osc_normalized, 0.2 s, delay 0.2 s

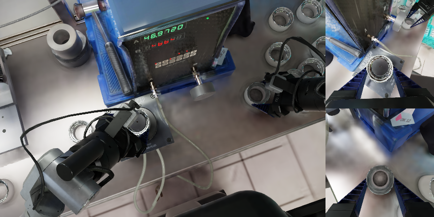R 315 -347 21, 40 50 -77, 78 -63 0, 69. L 342 29 130, 34 -58 -74, -86 -51 1, 69. Camera 202 7 926, 19 -7 -98, -35 -94 0

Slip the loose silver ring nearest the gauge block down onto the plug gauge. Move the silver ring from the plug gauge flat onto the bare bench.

[-0.015, 0.090, 0.112, -0.002, -0.003, 0.048, -0.07, -0.014, 0.068, 0.107, 0.003, -0.007, 0.030, -0.07]
